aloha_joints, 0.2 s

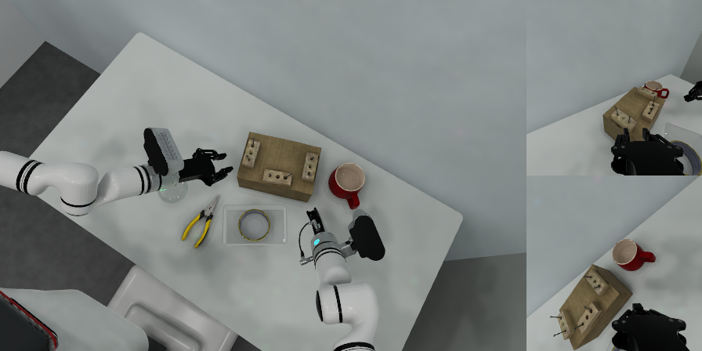R joints 37 62 -148 -84 75 23 73, 456 -267 132, 51 26 -82, -42 -76 -50, 0. L joints -47 -97 147 96 -5 -48 -67, 450 -13 177, 66 -45 -61, -57 -82 0, 30. Camera 258 -222 986, 25 13 -96, 49 -87 1
[-0.827, -1.685, 2.558, 1.683, -0.091, -0.834, -1.170, 0.49, 0.649, 1.090, -2.582, -1.458, 1.316, 0.398, 1.273, 0.00]

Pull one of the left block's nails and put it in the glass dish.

[-0.827, -1.685, 2.558, 1.684, -0.091, -0.833, -1.170, 0.47, 0.625, 1.153, -2.555, -1.369, 1.375, 0.364, 1.312, 0.00]
